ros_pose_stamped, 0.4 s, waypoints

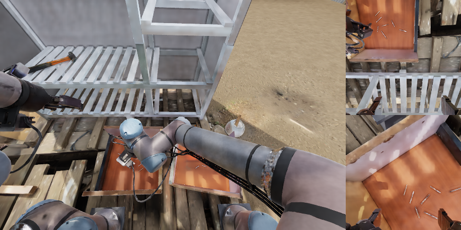R 290 176 224, -4 12 -99, 56 82 8, 88. L 378 367 553, 47 0 -88, 0 100 0, 87. Camera 86 3 897, 59 -2 -81, -2 -100 1
right_pose: {position: {x: 0.2895, y: 0.1762, z: 0.2239}, orientation: {x: -0.292, y: -0.954, z: -0.053, w: 0.038}}
right_gripper: {position: 0.0876}
left_pose: {position: {x: 0.3779, y: 0.3669, z: 0.5534}, orientation: {x: 0.002, y: 0.970, z: 0.001, w: 0.243}}
left_gripper: {position: 0.0873}

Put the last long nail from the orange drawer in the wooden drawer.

right_pose: {position: {x: 0.3413, y: 0.0869, z: 0.3155}, orientation: {x: -0.139, y: -0.990, z: -0.010, w: 0.004}}
left_gripper: {position: 0.0875}
